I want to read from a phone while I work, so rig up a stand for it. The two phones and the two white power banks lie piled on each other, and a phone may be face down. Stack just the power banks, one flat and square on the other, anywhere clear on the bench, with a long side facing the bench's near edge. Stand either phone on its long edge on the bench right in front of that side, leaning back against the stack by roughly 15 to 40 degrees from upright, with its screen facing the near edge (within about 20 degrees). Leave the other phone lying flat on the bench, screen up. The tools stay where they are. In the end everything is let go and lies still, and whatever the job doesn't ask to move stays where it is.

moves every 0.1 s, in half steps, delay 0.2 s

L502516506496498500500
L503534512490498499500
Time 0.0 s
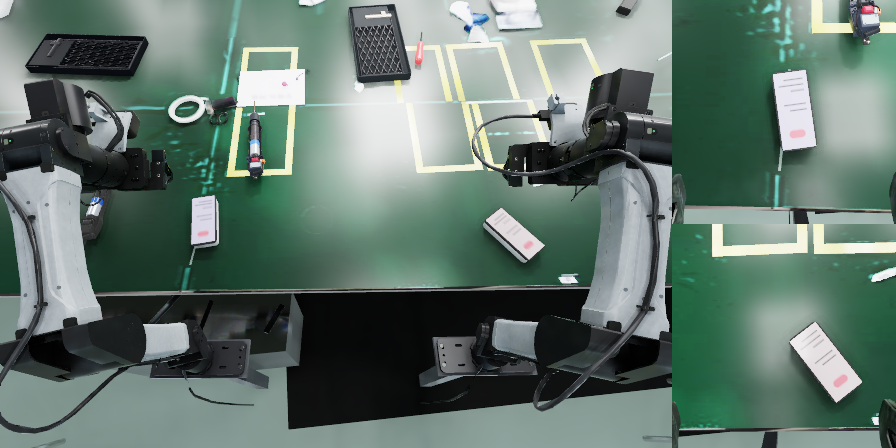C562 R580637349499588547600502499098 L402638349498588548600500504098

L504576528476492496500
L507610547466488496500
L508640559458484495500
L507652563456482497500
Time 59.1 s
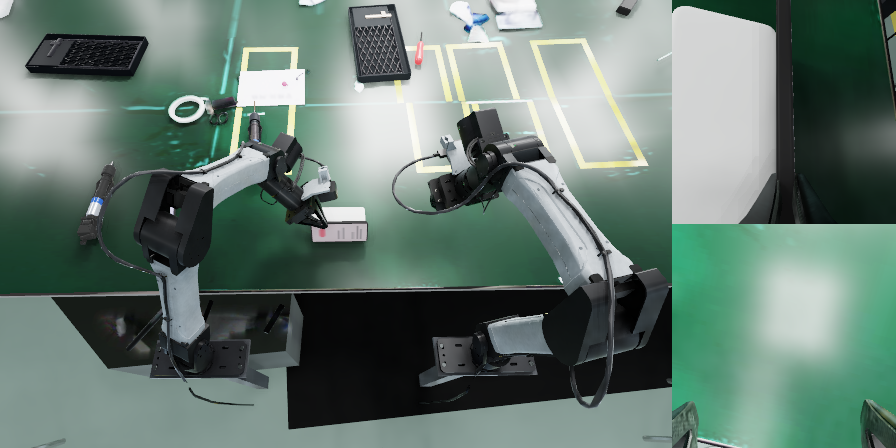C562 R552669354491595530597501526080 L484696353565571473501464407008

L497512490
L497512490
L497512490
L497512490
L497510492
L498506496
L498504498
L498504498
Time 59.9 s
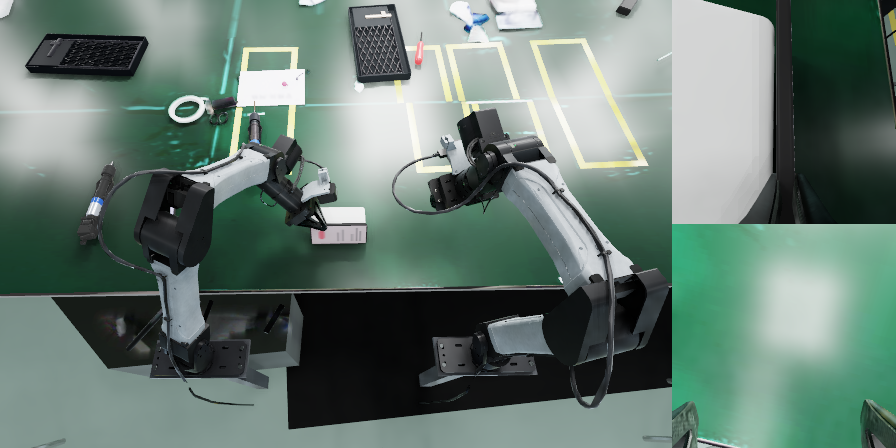C562 R552668354491595530597501525080 L484697352564571472501463407008

L498504498
L498504498
L500504498
L498504498
L498504498
L498504500
L498504498
L498504498
L498504498500500502509
hold
L498502500500500502514
L498500500500500502511
L496498500500500502514
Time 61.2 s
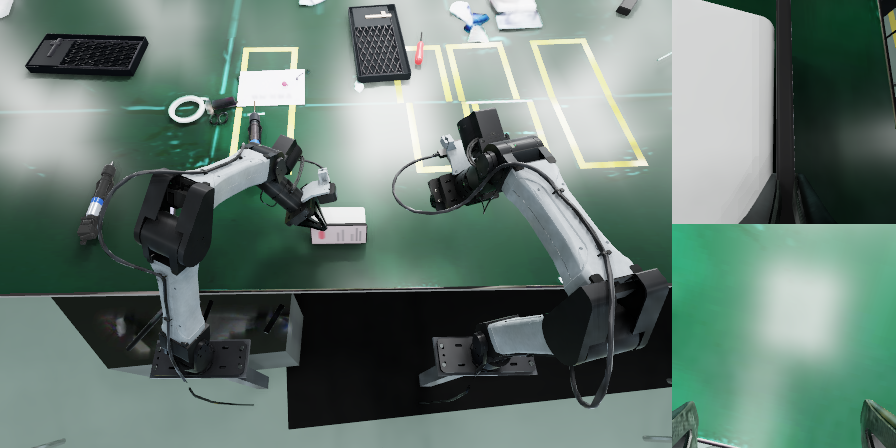C562 R552668354491595530597501525080 L484697352564571472501463407010

L494496502500500502507
L486486505502500502509
L479476507502500504505
L469460512
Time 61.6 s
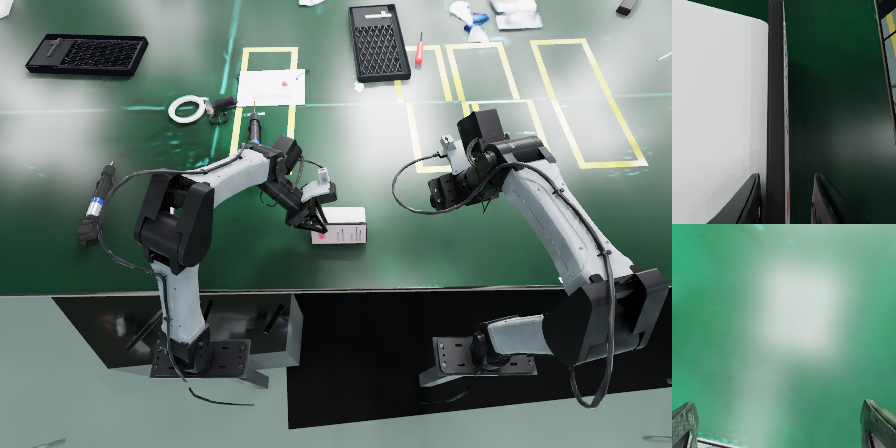C562 R552668354491595530597501525080 L484697352565570472501462407027

L462442519
L450422526510502501509
L442410524516502499509
L430394523522504498520
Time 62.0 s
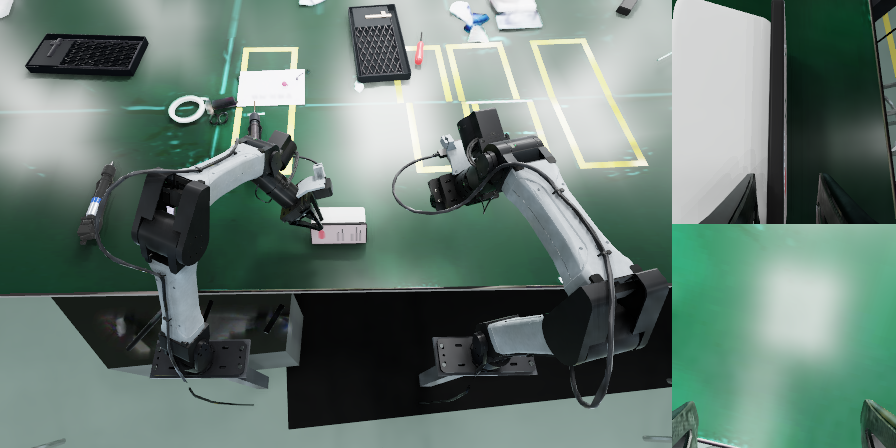C562 R552668354491595530597501525080 L481693354565570471502461408032

L424380520530504496516
L435388515530506498515
L447406508526506500507
L468440498516506501500
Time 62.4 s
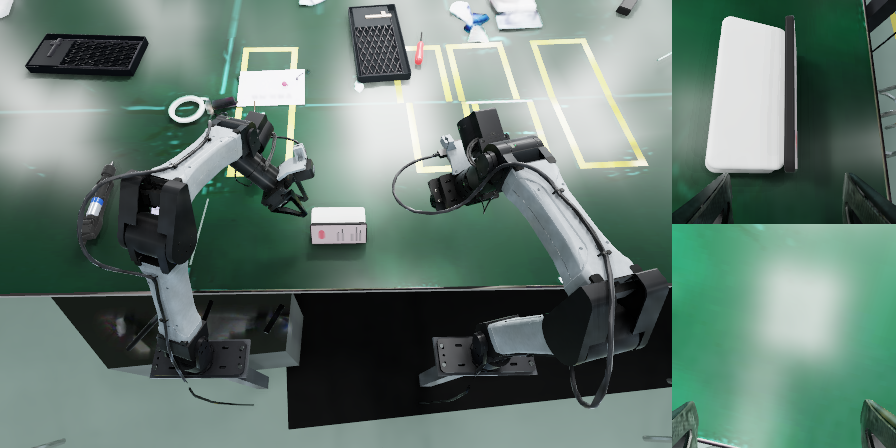C562 R552668354491595530597501525080 L472681360567570478502468405055

L480466493510506505500
L485476491508504505500
L486478495510504505500
L488478497510502505500
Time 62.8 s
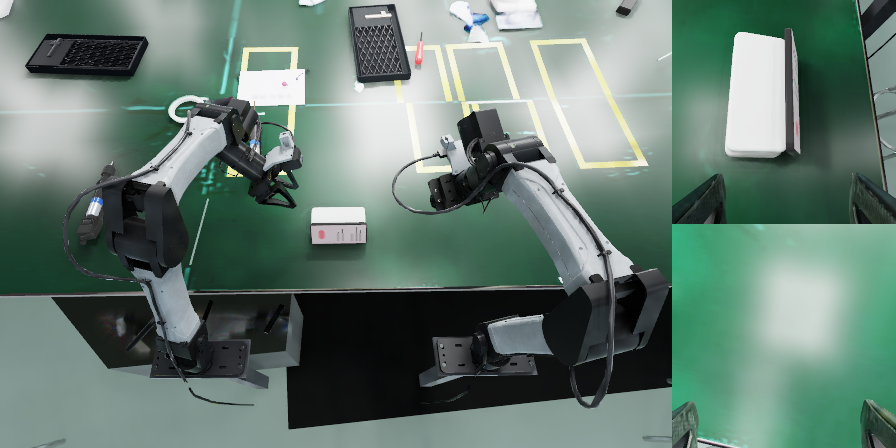C562 R552668354491595530597501525080 L468674361568570481500473404060

L488478499510502505500
L488478499510502505500
L488478499510502505500
L488478499510502505500
L488478499510502505500
L488478499510502505500
L488478499510500505500
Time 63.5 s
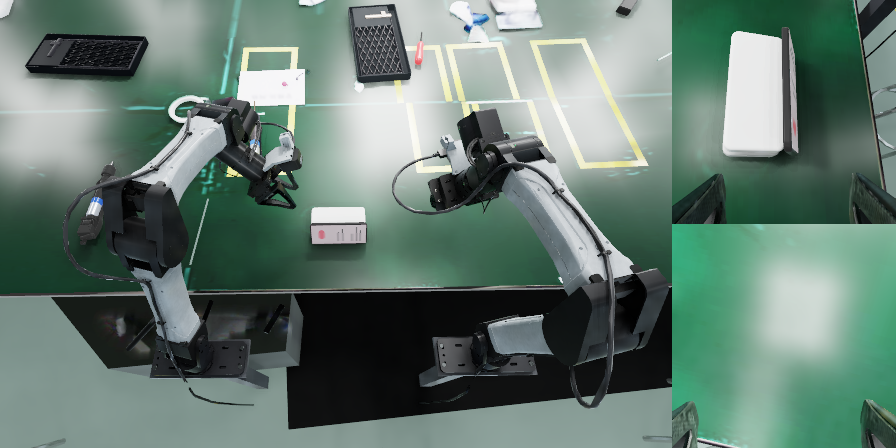C562 R552668354491595530597501525080 L468674360568570480500473404060

L490482501508500505500
L492490501506500502500
L494500504
L494504502
